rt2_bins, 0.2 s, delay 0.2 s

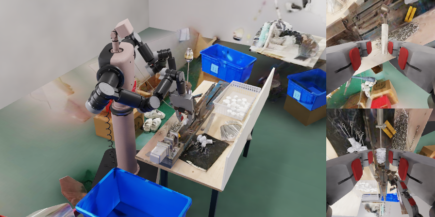R 450 -30 155, 12 25 -96, -90 44 1, 54. L 402 132 157, 21 -15 -97, -77 -63 -7, 55. Camera 457 -1623 1346, -8 82 -56, 99 10 0

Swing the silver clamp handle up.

0 129 129 124 128 128 128 124 131 129 132 131 127 113 127
